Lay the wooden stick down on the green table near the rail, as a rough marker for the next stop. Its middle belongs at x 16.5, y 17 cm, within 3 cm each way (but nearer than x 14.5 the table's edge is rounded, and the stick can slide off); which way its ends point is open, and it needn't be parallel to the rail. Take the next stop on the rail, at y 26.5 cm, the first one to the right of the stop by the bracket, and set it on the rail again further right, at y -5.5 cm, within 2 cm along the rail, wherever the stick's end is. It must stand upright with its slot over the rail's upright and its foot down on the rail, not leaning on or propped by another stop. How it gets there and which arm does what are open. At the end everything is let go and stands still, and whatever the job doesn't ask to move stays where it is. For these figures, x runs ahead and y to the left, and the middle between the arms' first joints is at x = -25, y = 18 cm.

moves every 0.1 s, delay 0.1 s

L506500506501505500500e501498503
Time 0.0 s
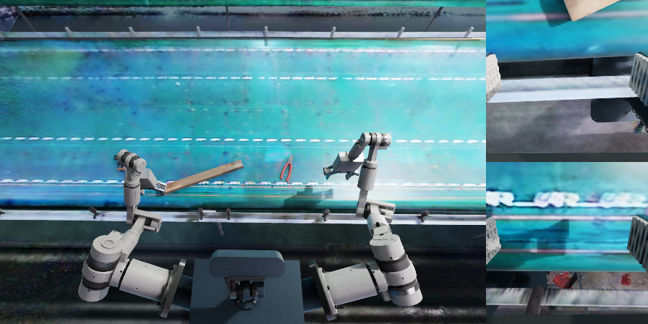C561 R606789383499600499600501499082e617759334 L397789365503600498600497494083e391767330

R499499501 L520500521502516500500e501493509
R499499501 L541500538502530501500e504485519
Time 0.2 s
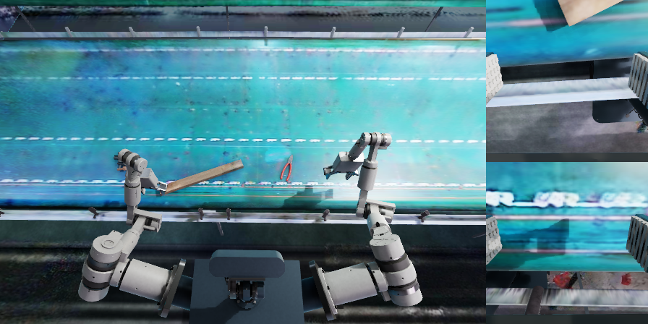C561 R606789383499600499600501499081e617759334 L402789369503600499598497483082e392765332

L558502546503541501500e508478526
L568506544502546501500e511474528
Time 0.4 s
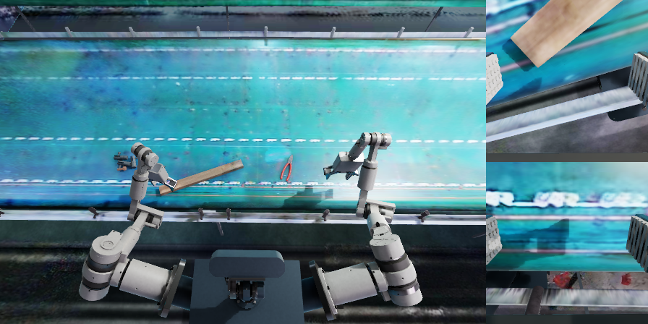C561 R606789383499600499600501499081e617759334 L412789376503600500592497461082e393763336

L568510538501544502500e511471529
L561513531500540502500e511470527
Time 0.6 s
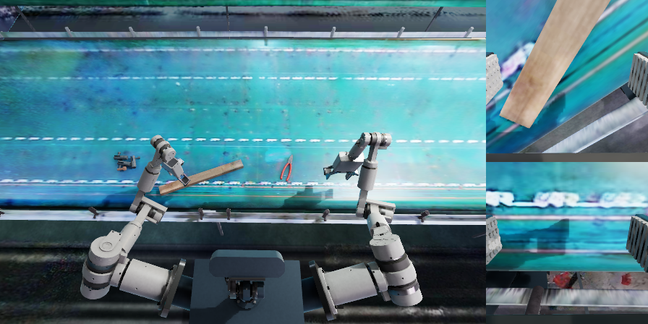C561 R606789383499600499600501499081e617759334 L431792387503600501566498425082e397755343

L547515524500533502500e510473523
L531513518500523502500e508478516
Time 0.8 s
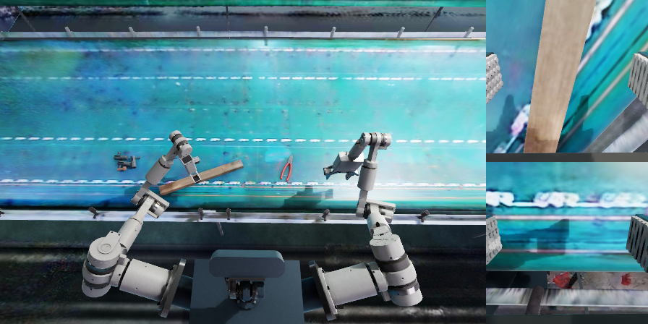C561 R606789383499600499600501499081e617759334 L441794391503600500549499413082e399751347

L515509511500512502500e504486510
L503504505500504501500e500495504
